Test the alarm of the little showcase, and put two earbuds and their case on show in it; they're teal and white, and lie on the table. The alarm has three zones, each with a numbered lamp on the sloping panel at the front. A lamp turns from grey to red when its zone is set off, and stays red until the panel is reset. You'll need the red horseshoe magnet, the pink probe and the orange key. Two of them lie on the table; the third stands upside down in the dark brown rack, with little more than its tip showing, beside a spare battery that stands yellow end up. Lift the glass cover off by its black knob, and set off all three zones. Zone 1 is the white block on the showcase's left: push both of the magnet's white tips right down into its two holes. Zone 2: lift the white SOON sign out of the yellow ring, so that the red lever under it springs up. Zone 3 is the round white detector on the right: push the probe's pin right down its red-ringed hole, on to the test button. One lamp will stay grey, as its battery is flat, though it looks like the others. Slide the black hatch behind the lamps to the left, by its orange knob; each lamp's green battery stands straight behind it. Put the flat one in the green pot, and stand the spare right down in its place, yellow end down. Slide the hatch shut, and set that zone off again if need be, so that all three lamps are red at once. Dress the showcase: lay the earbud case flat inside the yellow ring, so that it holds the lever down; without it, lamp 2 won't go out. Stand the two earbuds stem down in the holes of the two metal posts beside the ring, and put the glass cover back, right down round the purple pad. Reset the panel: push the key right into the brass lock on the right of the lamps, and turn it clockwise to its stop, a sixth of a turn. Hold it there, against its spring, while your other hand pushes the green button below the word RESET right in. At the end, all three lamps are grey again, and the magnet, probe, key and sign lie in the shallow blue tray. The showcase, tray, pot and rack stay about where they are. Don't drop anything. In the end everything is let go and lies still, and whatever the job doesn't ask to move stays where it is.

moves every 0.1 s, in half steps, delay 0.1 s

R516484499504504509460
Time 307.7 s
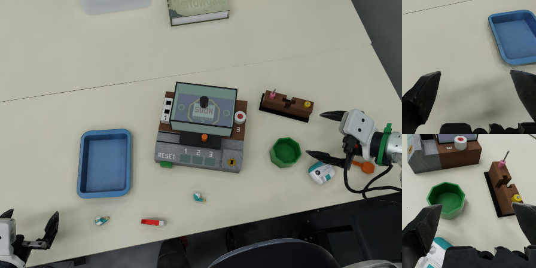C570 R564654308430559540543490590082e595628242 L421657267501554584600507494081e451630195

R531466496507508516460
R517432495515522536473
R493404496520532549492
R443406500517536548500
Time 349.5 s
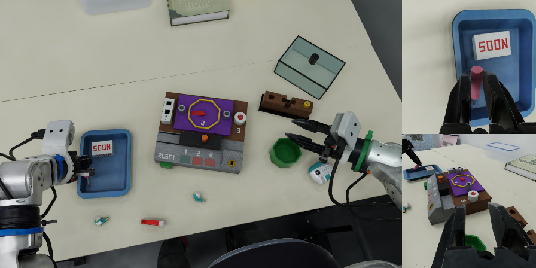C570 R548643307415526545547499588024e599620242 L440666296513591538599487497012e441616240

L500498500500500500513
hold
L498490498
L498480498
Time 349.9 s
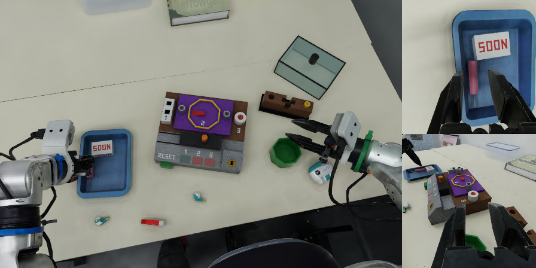C570 R548643307415526545547499588024e599620242 L440666296513591538599487497026e441616240

L501464496
L503454496
L515456499508514489500
L526462501518526481500
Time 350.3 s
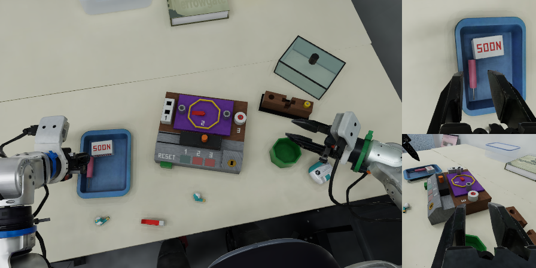C570 R548643307415526545547499588024e599620242 L440659296513591539599487497026e440613239

L537468498532548476500
L543472490540562474500
L544474483545570479500
L547476479547574481500
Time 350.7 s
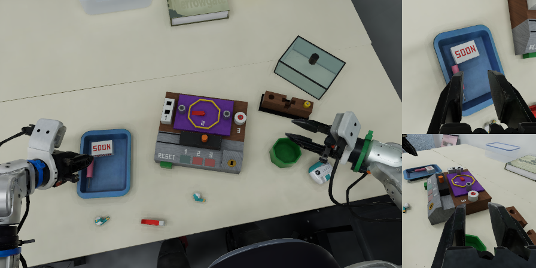C570 R548643307415526545547499588024e599620242 L445653294538579548592476468026e438610232

L547480469548576487500
L543482460549574492500
L540492445546576497500
L542500435541580500500
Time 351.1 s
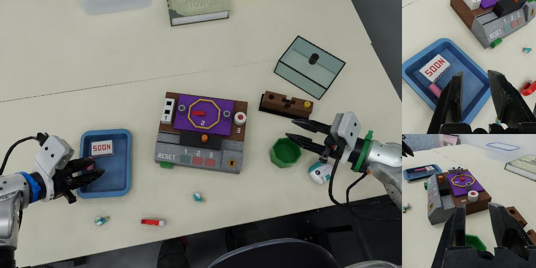C570 R548643307415526545547499588024e599620242 L453651288565562544566482427026e437612225

L545520420534584505500
L548538406525586509500
L543556403514578513500
L540566404505572515500
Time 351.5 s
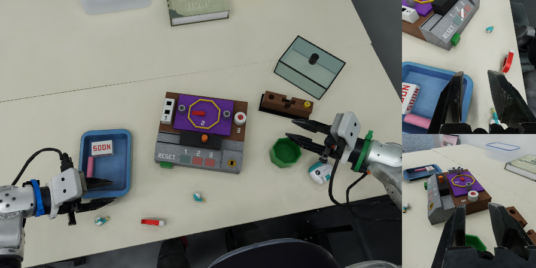C570 R548643307415526545547499588024e599620242 L460654274580557519523500403026e438617223

L528562424497552514500
L520548445496536509500
L510530469495518505500e499496504
L506518481496508501500e497492504
